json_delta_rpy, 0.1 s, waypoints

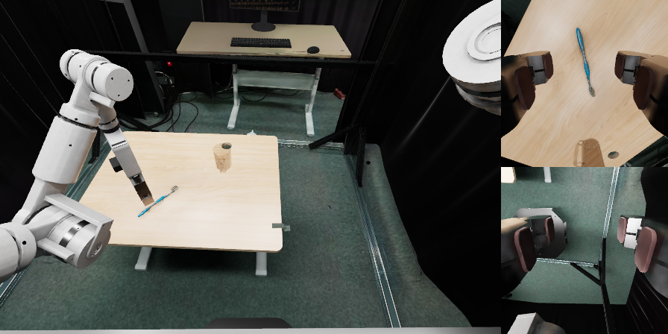R 253 -506 456, 0 2 -100, -3 -100 -2, 101. L 563 369 120, 3 5 -100, 83 56 5, 102. Base. Camera 63 -2 795, 67 -1 -74, -1 -100 1

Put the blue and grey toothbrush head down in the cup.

{"right": {"position": {"x": 0.1, "y": -0.1, "z": -0.3}, "rotation": {"roll": 0.0, "pitch": -0.1, "yaw": -0.1}}, "left": {"position": {"x": -21.0, "y": 28.9, "z": -26.7}, "rotation": {"roll": -1.2, "pitch": -0.2, "yaw": 10.5}}, "base": {"forward": 0.0, "left": 0.0, "turn_left": 0.1}}
